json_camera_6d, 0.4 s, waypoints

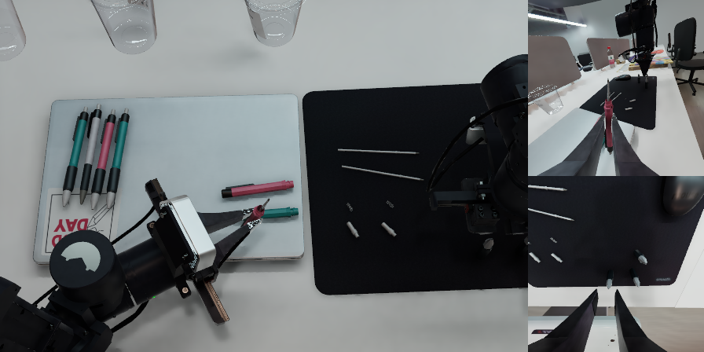R 258 57 822, 2 44 90, 100 -1 -2, 24. L -18 48 806, 88 -42 23, 47 85 -23, 10. Camera 849, -2 -44 -90
{"right": {"position": [0.258, 0.057, 0.822], "rotation": [-0.004, -0.900, 0.436, 1.000, -0.014, -0.020], "gripper": 0.024}, "left": {"position": [-0.018, 0.048, 0.806], "rotation": [0.102, -0.312, -0.945, 0.473, 0.851, -0.230], "gripper": 0.010}}

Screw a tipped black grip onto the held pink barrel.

{"right": {"position": [0.260, 0.084, 0.866], "rotation": [-0.007, -0.892, 0.452, 1.000, -0.018, -0.020], "gripper": 0.025}, "left": {"position": [-0.018, 0.048, 0.806], "rotation": [0.102, -0.310, -0.945, 0.474, 0.851, -0.228], "gripper": 0.000}}
